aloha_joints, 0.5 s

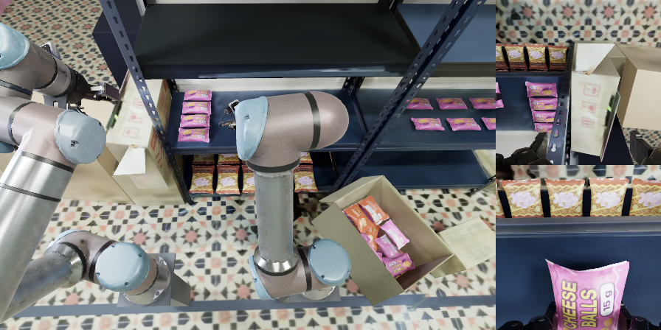R joints 99 -59 117 -176 -94 9, 616 -60 582, 49 0 -87, 0 100 0, 63. L joints 72 -127 112 -103 -81 -16, 374 336 993, 50 1 -87, -3 100 -1, 88. Camera -147 -35 1507, 53 -3 -85, -3 -100 2
[1.260, -2.216, 1.955, -1.800, -1.407, -0.285, 1.00, 1.726, -1.029, 2.043, -3.077, -1.638, 0.150, 0.72]

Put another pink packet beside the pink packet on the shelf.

[1.260, -2.216, 1.955, -1.800, -1.407, -0.285, 1.00, 1.728, -1.058, 2.056, -3.060, -1.639, 0.151, 0.87]
